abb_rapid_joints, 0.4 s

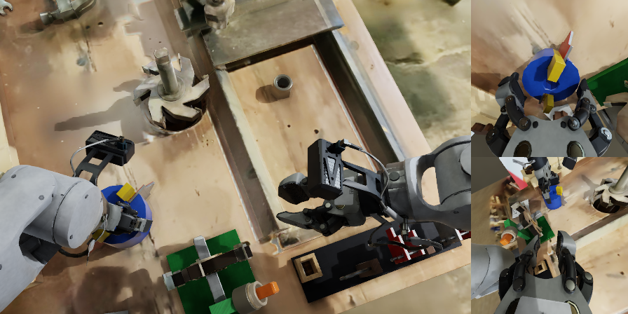R joints 20 -18 -36 -128 -3 -14 10, 333 -66 166, 24 86 -44, 89 -38 -24, 32. L joints -2 -41 11 -101 1 18 -63, 421 192 52, 13 -10 -99, -56 -83 1, 104. Camera 223 42 798, 30 -9 -95, -29 -96 0
T_ROB_R: MoveAbsJ [20.3,-17.6,-35.6,-127.5,-3.3,-13.9,10.1], vmax, fine, tool0;
T_ROB_R: g_MoveTo 32.1;
T_ROB_L: MoveAbsJ [-2.3,-40.9,11.0,-101.4,0.9,17.6,-63.4], vmax, fine, tool0;
T_ROB_L: g_MoveTo 104.2;

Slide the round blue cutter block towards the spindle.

T_ROB_R: MoveAbsJ [20.4,-17.8,-35.5,-127.5,-3.3,-13.8,10.1], vmax, fine, tool0;
T_ROB_R: g_MoveTo 31.9;
T_ROB_L: MoveAbsJ [-2.8,-40.8,11.0,-101.5,0.9,16.0,-63.9], vmax, fine, tool0;
T_ROB_L: g_MoveTo 97.4;
